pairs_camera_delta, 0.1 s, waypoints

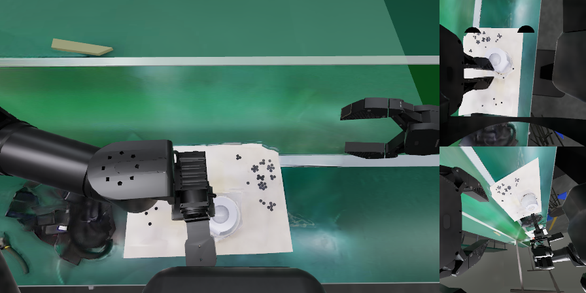R 247 -31 507, -84 -2 55, -44 -57 -69, 108. L -51 162 586, 1 37 93, -100 9 -3, 20. Camera 762, 0 -37 -93

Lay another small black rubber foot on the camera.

R: position x=+0 y=+0 z=+0 rotation rx=+0.0 ry=+0.1 rz=-0.1 grip=-1 | L: position x=-52 y=-15 z=+12 rotation rx=-0.1 ry=-0.5 rz=+0.2 grip=+1
